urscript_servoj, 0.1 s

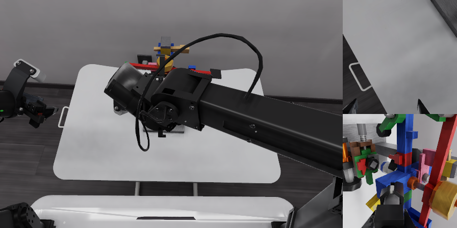R joints 62 103 89 -51 41 -37, 303 7 263, 71 -2 -70, 70 -1 71, 22. L joints 21 73 49 -40 31 45, 302 318 188, 49 -36 -79, -53 -85 6, 58. Camera 0 -1 700, 48 -2 -88, 1 -100 3
servoj([1.0864, 1.7926, 1.5596, -0.8929, 0.7148, -0.6475]) # right
rq_move(192) # right
servoj([0.3699, 1.2744, 0.8572, -0.7042, 0.5466, 0.7812]) # left
rq_move(87) # left

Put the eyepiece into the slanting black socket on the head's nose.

servoj([1.0764, 1.7945, 1.5476, -0.8742, 0.7083, -0.6611]) # right
rq_move(255) # right
rq_move(82) # left
